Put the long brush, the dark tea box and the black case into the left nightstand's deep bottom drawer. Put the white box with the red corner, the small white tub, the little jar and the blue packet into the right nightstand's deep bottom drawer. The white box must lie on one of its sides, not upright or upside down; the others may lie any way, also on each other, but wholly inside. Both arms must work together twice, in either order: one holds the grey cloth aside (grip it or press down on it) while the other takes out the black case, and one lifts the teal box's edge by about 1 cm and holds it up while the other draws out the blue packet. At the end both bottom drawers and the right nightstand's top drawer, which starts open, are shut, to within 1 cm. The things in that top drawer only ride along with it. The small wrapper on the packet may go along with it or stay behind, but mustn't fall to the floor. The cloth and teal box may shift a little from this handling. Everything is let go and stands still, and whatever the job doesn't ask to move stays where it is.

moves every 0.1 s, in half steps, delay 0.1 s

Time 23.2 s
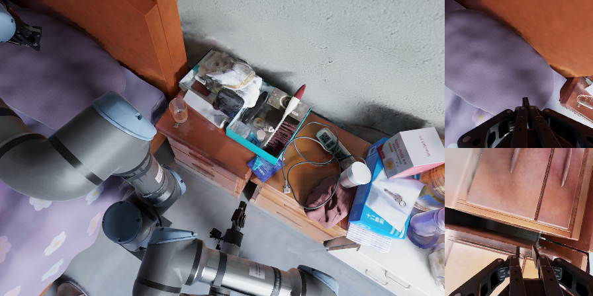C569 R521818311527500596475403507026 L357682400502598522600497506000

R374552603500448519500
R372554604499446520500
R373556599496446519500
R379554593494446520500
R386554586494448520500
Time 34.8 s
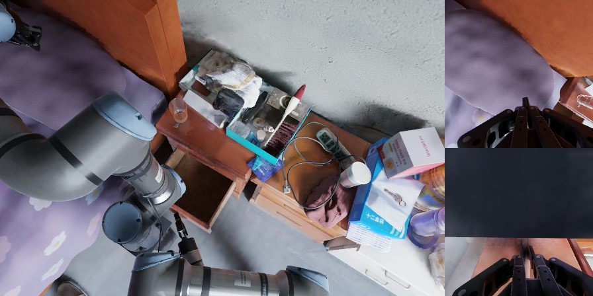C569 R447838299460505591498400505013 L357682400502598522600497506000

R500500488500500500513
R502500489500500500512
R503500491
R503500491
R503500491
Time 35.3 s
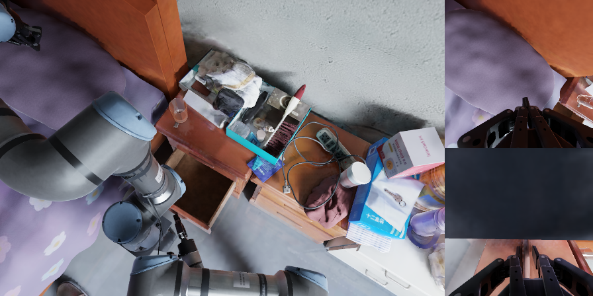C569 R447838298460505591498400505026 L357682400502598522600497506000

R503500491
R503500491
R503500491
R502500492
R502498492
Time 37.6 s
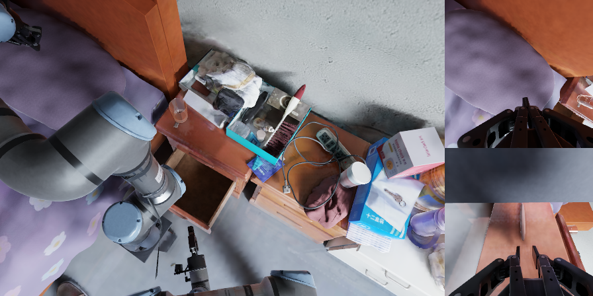C569 R467837284480500598500400500026 L357682400502598522600497506000

R646502434501540502500
R626504445500534500500
R594502458500526500500
R562502474500516500500
R535502484500510500500
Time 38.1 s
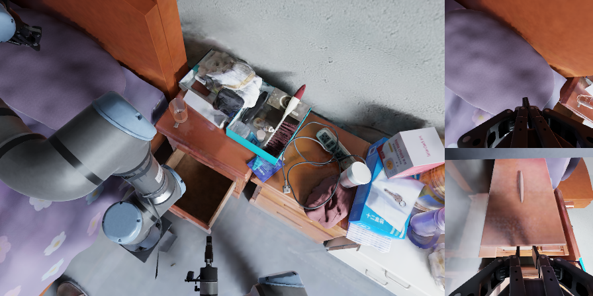C569 R487837275499499600501400499026 L357682400502598522600497506000

R519500492
R509500496
R504500500
hold
hold
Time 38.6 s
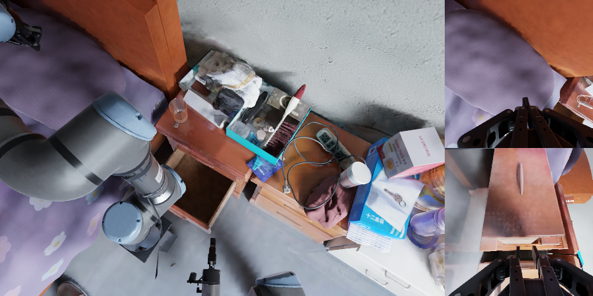C569 R490837273502499600501400499026 L357682400502598522600497506000

hold
R509502506499502498500
R529502519499512498500
R562504541499528498500
R600504562500548500500
R639506579500566500500
R674506588498582501500
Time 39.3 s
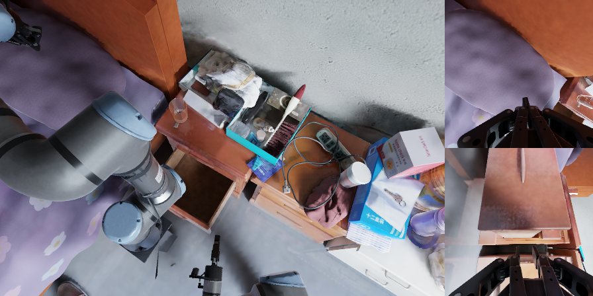C569 R497837277512499599500400499026 L357682400502598522600497506000

R704504587498594501500
R728504579498604501500
R742502565498610501500
R746500545498612501500
R739498526498608501500
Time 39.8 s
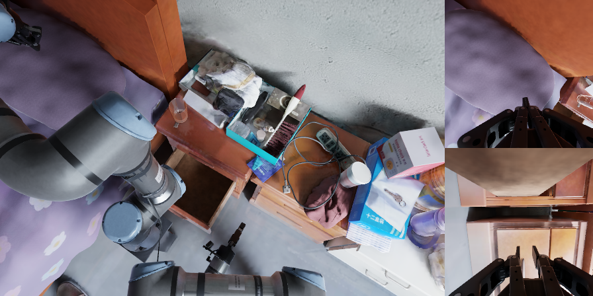C569 R528838290558500582500400500026 L357682400502598522600497506000

R722496508498602501500
R695496495499590503500
R660496489499574503500
R617496489499556503500
R573496491499536503500
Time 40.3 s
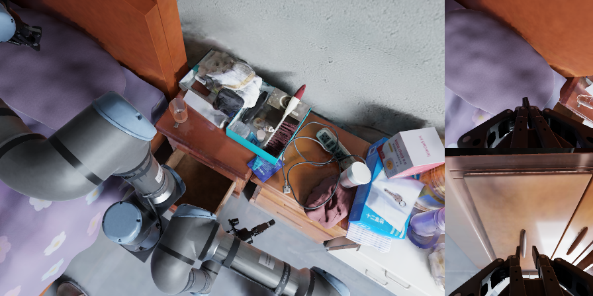C569 R560838292590501544501400500026 L357682400502598522600497506000

R540498496498520501500
R518498498498510501500
R507498500
hold
hold
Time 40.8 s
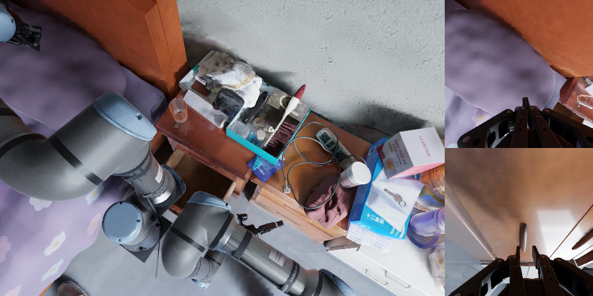C569 R567837291594501533501400501026 L357682400502598522600497506000

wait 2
R513500506
R541498516
R555498519
R548498519
R535500513
R520500509
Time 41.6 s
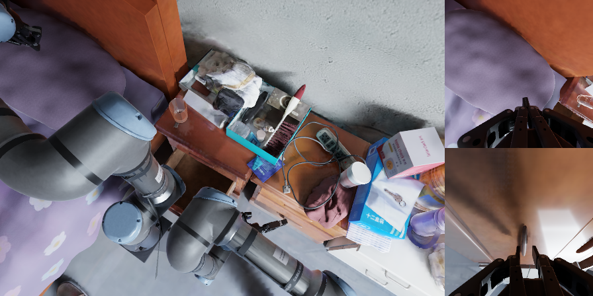C569 R572837293595502532502400501026 L357682400502598522600497506000

R510500505
R504500502
hold
hold
hold
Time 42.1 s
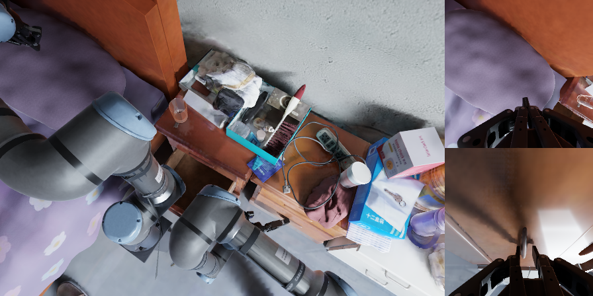C569 R574837293595502532502400501026 L357682400502598522600497506000

R500500500502500499474
R500500500502500499474
R500500500500500500474
hold
R500500500
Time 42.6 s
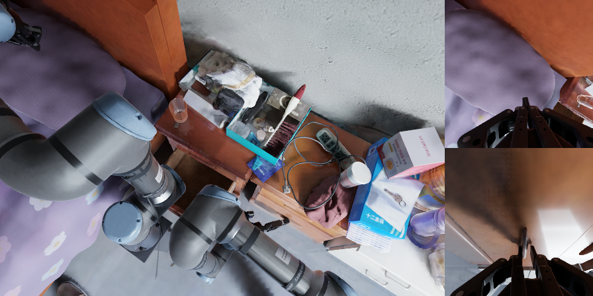C569 R574837293595502532502400500018 L357682400502598522600497506000

R500500500500500500504
R502508499
R503518498
R504526495500500500505
R502526496500500500506
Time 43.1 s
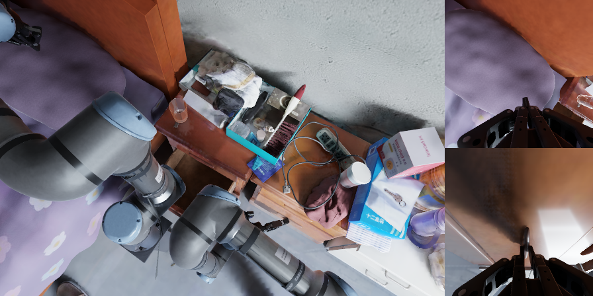C569 R574838293595502532502400500017 L357682400502598522600497506000

R501522497
R497508499
R494498499
R494488499
R491478501
R489470502
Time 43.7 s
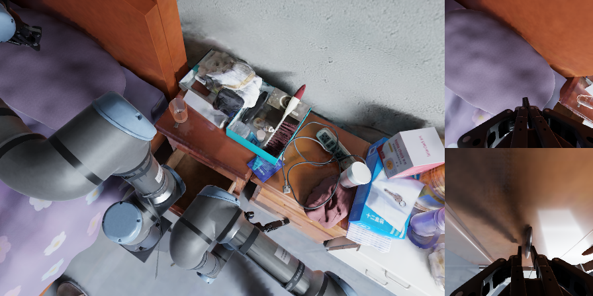C569 R574839293595502532502400501020 L357682400502598522600497506000

R491474501
R493480500
R496486500
R496486500
R496486500
R494486502499500498480
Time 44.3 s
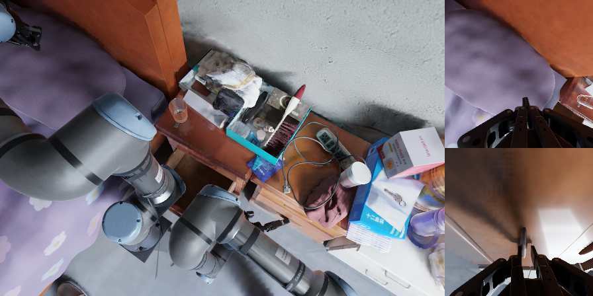C569 R573837293595502532503400500020 L357682400502598522600497506000

R494486502499500498481
R496486500499500498481
R496486500499500498481
R494486502
R496484500
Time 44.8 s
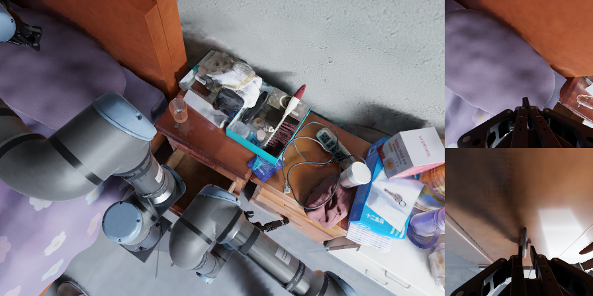C569 R573837293595503532503400500019 L357682400502598522600497506000

R500500500500500500490
hold
R502508499500500500482
R501516497500500500485
R502524496499500498487
R502522496499500498488
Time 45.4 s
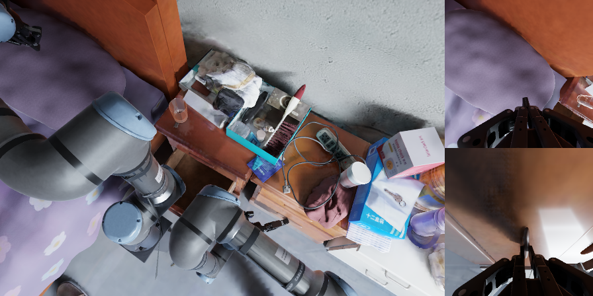C569 R573838293595503532503400500012 L357682400502598522600497506000

R499512498500500500488
R499502498500500500487
R494494499
R493484500
R494474502
R494474502
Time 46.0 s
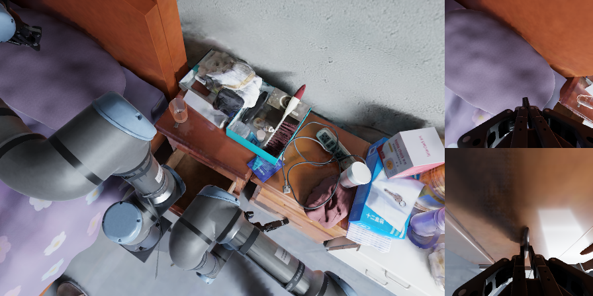C569 R573838293595502532503400500013 L357682400502598522600497506000

R497476502
R498474501
R498474501
R498474501
R498474501
R500500500500500500490
hold
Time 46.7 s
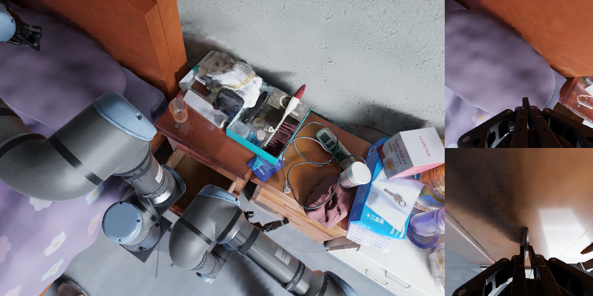C569 R573838293595503532503400500013 L357682400502598522600497506000

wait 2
R493500490
R487500480
R482500469
R478500462499500498490
R476500459
R474500457498498497490
R474500457
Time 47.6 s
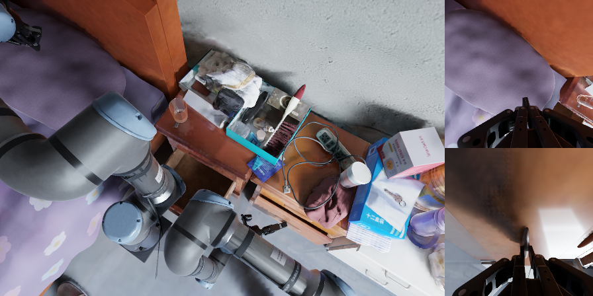C569 R571838289595503532503400500012 L357682400502598522600497506000

R478500462
R478500462
R478500462
R477500460
R476500459
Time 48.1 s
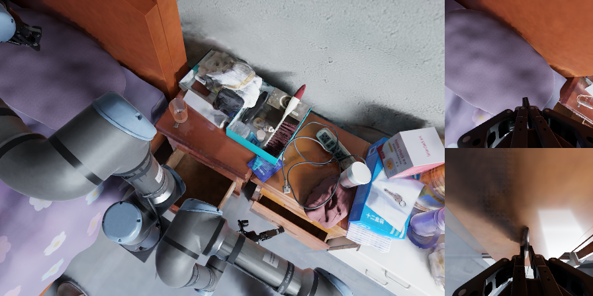C569 R567838283595502532502400501012 L357682400502598522600497506000

R474500457
R474500457
R474500457
R478500462
R478500462
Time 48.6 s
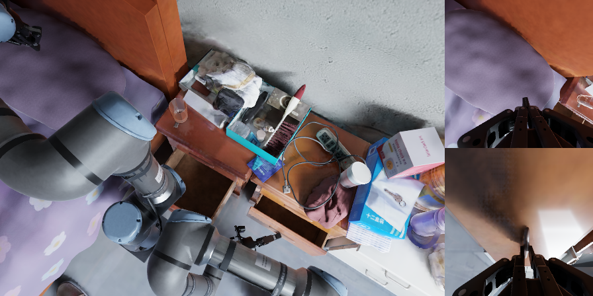C569 R564838277595502532502400501012 L357682400502598522600497506000

R478500462
R477500460
R476500459
R474500457
R474500457
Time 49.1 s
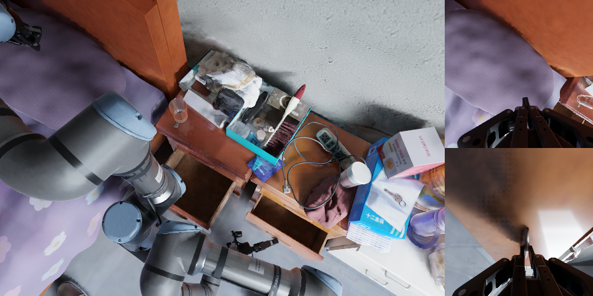C569 R560838271595502532502400501012 L357682400502598522600497506000

R474500457
R478500462
R478500462
R478500462
R477500460
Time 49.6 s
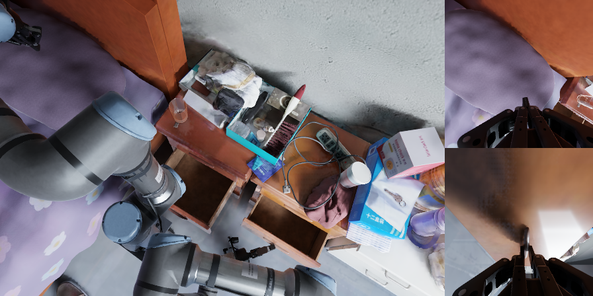C569 R557838265595502532502400501012 L357682400502598522600497506000

R476500459
R474500457
R474500457
R474500457
R478500462
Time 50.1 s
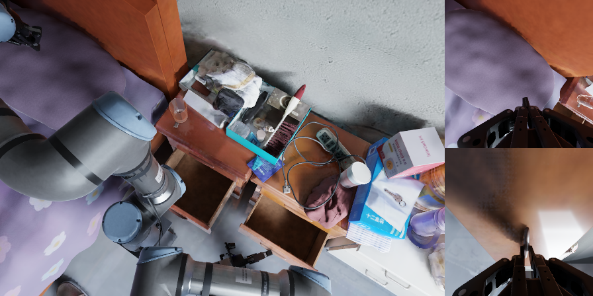C569 R553838259595502532502400501012 L357682400502598522600497506000

R480500465
R481500467
R482500469
R483500470
R484500472
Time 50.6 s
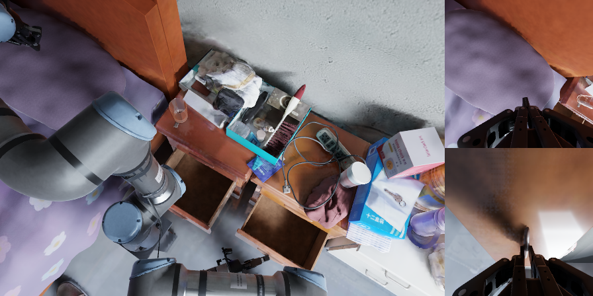C569 R550838254595502532502400501012 L357682400502598522600497506000

R486500475
R488500477
R489500479
R490500480
R491500482
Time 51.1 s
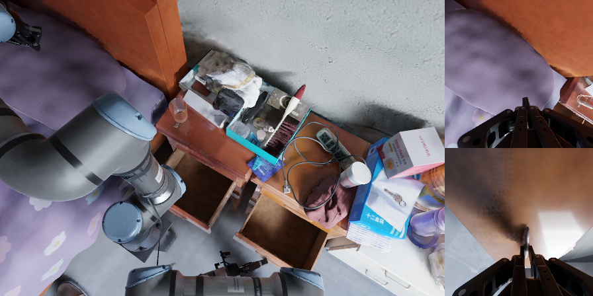C569 R548838250594502533502400501012 L357682400502598522600497506000

R491500482
R492500484
R493500485
R494502487
R494502487
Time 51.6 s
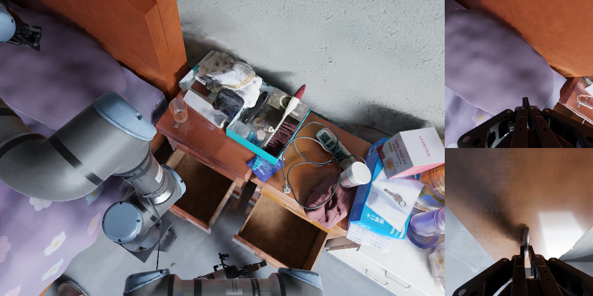C569 R547838248594502533502400501012 L357682400502598522600497506000

R493500490
R493500490
R493500490
R495500489
R495502489
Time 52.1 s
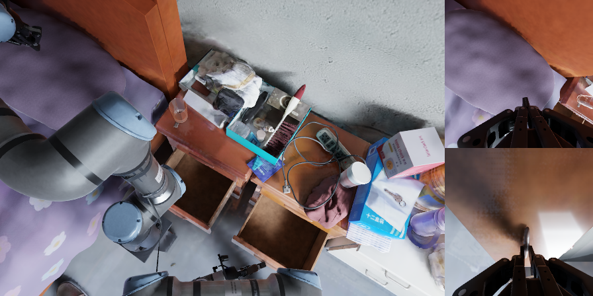C569 R546838247594502533502400501012 L357682400502598522600497506000

R495502489
R493502490
R493502490
R493500490
R495500492
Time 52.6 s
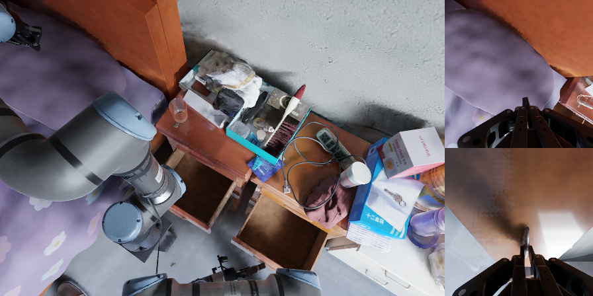C569 R545838246594502533502400501012 L357682400502598522600497506000

R496502493
R497502495
R498502497
R498502497
hold
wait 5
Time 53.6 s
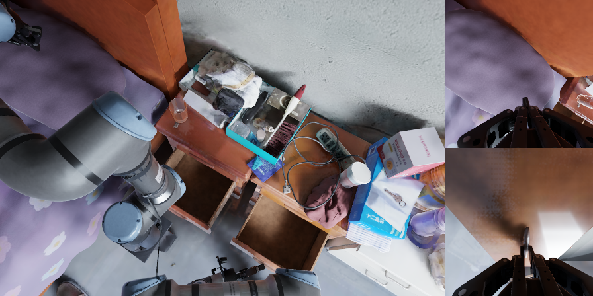C569 R545838245595502532502400501012 L357682400502598522600497506000

R500500500500500500530
R500500500500500500530
R491500494500500500530
R480500487500500500530
R472500482500500500525
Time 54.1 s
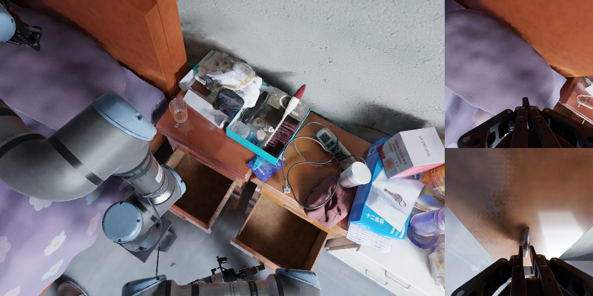C569 R544838245595502532502400501025 L357682400502598522600497506000

R452478495495500510509
R433458510491500523500
R416430533485500536500
R407406551483500547500
R409388566484498553500
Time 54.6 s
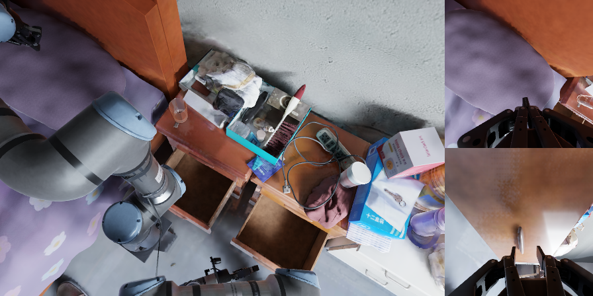C569 R536834245594510532510401504042 L357682400502598522600497506000

R416374576485496557500
R431362585489496560500
R446356590491494560500
R466388572494496547500
R481384574499494546500
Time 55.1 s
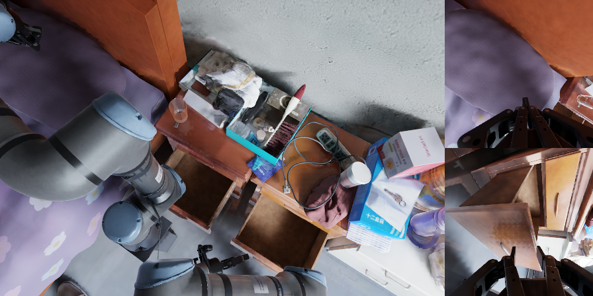C569 R524815256586540531538408511042 L357682400502598522600497506000

R492380576502494547500
R508368583505494552500
R522358588510494556500
R542354590513494556500
R558354589517494556500
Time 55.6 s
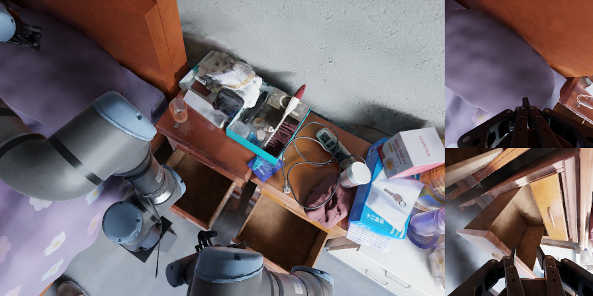C569 R522796267572560533560421512042 L357682400502598522600497506000

R551388567516496542500
R565392563519496540500
R577394560522496541500
R564418547519498533500
R548440533515498523500
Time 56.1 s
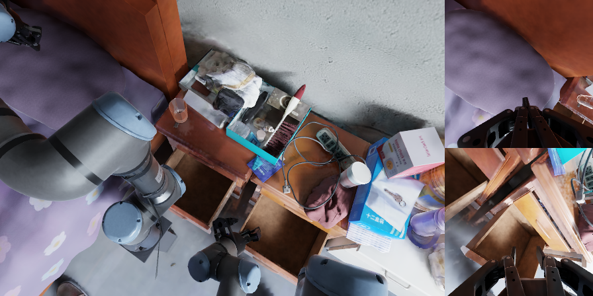C569 R531778278555573541578437508042 L357682400502598522600497506000

R531466518509498513500
R517482511506500506500
R510492505
R507496503
R504498502
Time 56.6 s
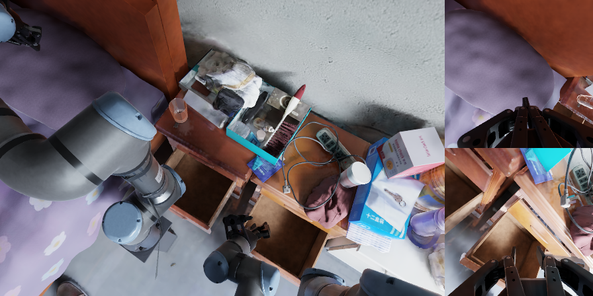C569 R535773281549575545582444505042 L357682400502598522600497506000

R504498502
R504498502
R504498502
R504498502
R504498502
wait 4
